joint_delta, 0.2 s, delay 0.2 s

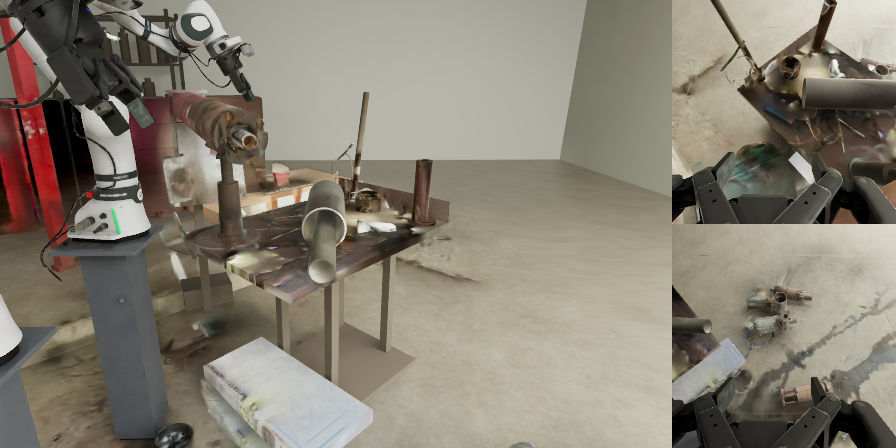R joints -1 -65 -9 -163 -6 127 -6, 349 -353 405, 50 0 -87, 1 -100 0, 89. L joints 21 -30 29 -139 -10 131 54, 352 649 393, 48 -1 -88, -1 -100 1, 89. Camera 592 -945 471, 4 95 -32, 100 -4 0

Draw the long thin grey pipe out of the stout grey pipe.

R543581492542496523453500 L488525456490492534453500
